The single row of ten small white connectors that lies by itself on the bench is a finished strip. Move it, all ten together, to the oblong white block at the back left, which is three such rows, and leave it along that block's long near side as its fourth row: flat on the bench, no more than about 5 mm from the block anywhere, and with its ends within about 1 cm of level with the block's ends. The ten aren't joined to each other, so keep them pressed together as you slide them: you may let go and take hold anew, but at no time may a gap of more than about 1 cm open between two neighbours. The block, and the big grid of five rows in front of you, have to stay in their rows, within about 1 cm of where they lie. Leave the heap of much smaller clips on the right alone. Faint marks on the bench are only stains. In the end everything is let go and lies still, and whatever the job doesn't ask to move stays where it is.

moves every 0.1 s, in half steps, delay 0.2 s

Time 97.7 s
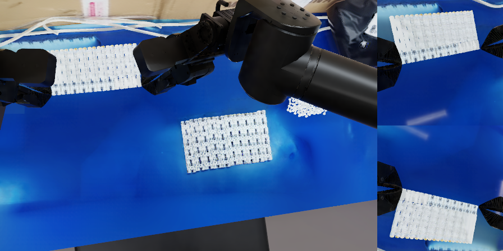C577 R522711293461591484463500593000e613617261 L478713286542591498494500400000e442602219

R510504503 L490502499
R510504503 L490500499
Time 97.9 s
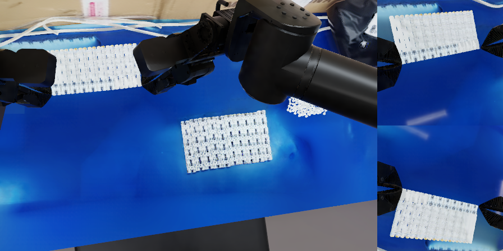C577 R522711293461591484463500593000e613617261 L478713286542591498494500400000e442602219

R506502503 L492500499
R504502500 L494500499
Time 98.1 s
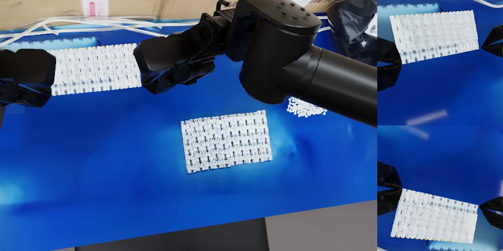C577 R523712294461591484463500593000e613617261 L477713286542591498494500400000e442602219

hold
hold
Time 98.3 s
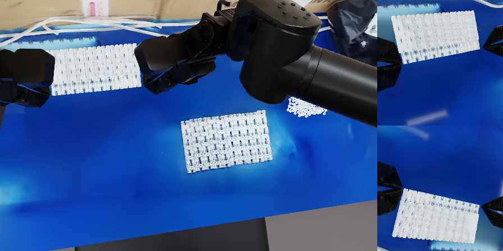C577 R523712294461591485464500593000e613617261 L477713286542591498494500400000e442602219

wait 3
R504494500 L498492500
R506488501 L494486499
R506470503 L494470499
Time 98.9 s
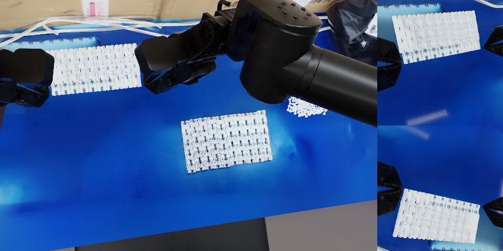C577 R523711294461591484464500593000e614617261 L476712286541591498495500400000e441601219

R506456503 L496458498
R516438504502498502519 L498438496500500500519
